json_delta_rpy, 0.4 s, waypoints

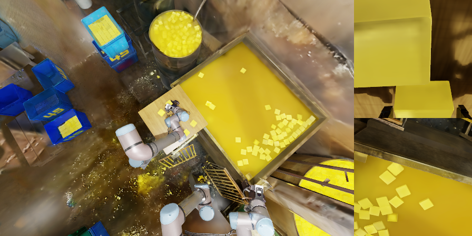R 375 -409 1071, 49 0 -87, 2 100 1, 88. L 576 432 748, 19 70 -68, -96 27 0, 66. Camera 323 160 2077, 13 9 -99, 57 -82 0

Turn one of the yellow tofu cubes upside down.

{"left": {"position": {"x": 0.0, "y": 0.0, "z": -8.1}, "rotation": {"roll": 0.2, "pitch": 0.0, "yaw": 0.0}, "grip": 0.54}}
